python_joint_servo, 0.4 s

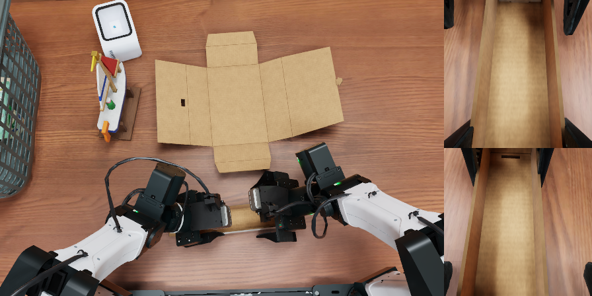R joints 22 88 28 -15 -43 -67, 185 -50 25, -5 72 -70, 100 9 2, 96. L joints -27 82 20 0 35 47, 169 43 23, 6 -71 -71, -100 -9 0, 54. Camera 31 32 901, 32 -1 -95, -3 -100 0
right.servo_j([0.376, 1.544, 0.495, -0.256, -0.750, -1.178])
right.gripper.move(0.096)
left.servo_j([-0.467, 1.433, 0.342, 0.000, 0.611, 0.823])
left.gripper.move(0.054)

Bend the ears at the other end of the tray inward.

right.servo_j([0.374, 1.549, 0.469, -0.261, -0.745, -1.181])
right.gripper.move(0.097)
